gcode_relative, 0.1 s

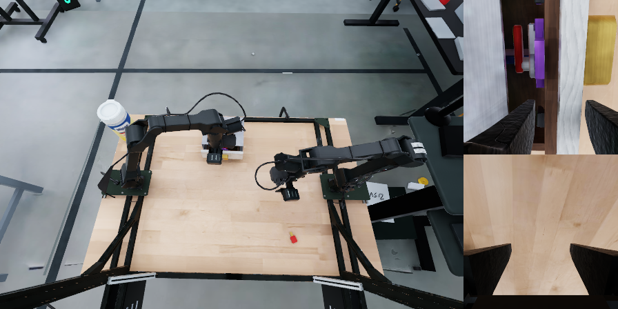R -18 -166 124, -9 39 -92, -99 -13 5, 67. L 136 89 103, 1 0 -100, -100 4 -1, 29. Camera -243 14 920, 40 1 -92, 2 -100 0

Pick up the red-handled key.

T1 G91 G1 X-13.5 Y-5.4 Z-5.0 A-1.8 B0.2 C1.3 S67.2
T2 G91 G1 X-7.6 Y-2.9 Z7.1 A-0.8 B-0.4 C-0.6 S29.6
